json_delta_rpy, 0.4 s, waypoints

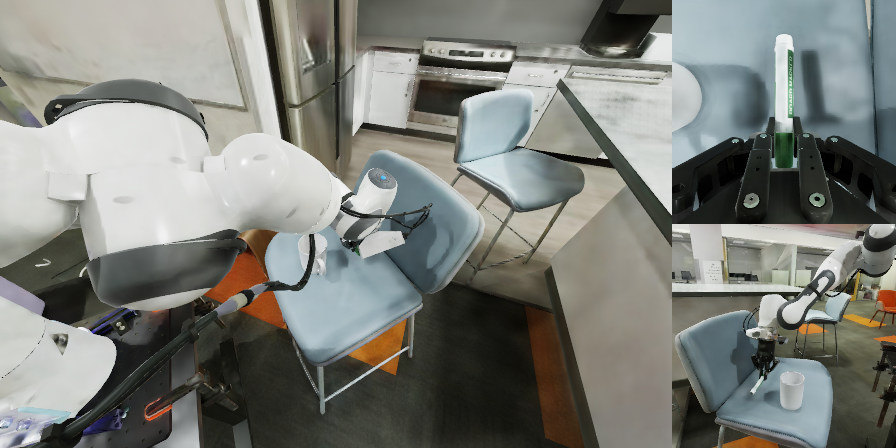R 680 128 72, -1 25 -97, 100 -5 -2, 18. Camera 391 -325 726, 30 63 -71, 90 -44 -1

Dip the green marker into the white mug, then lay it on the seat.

{"arm": {"position": {"x": 16.1, "y": 5.4, "z": -32.8}, "rotation": {"roll": 8.8, "pitch": -1.4, "yaw": 0.4}, "grip": 0.00}}
